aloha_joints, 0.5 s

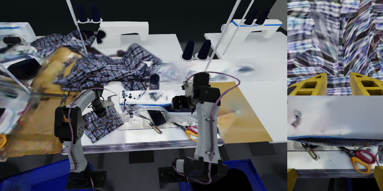R joints -12 77 97 -83 -7 -12, 274 -290 307, 46 2 -89, 3 -100 -1, 94. L joints -7 116 91 -65 -1 50, 378 209 73, -1 1 -100, -83 -55 0, 27. Camera -118 -48 891, 62 -4 -78, -6 -100 1
[-0.118, 2.019, 1.582, -1.141, -0.011, 0.865, 0.29, -0.214, 1.343, 1.687, -1.451, -0.115, -0.208, 1.00]

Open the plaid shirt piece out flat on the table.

[-0.116, 2.026, 1.571, -1.135, -0.011, 0.867, 0.28, -0.214, 1.343, 1.687, -1.451, -0.115, -0.208, 1.00]
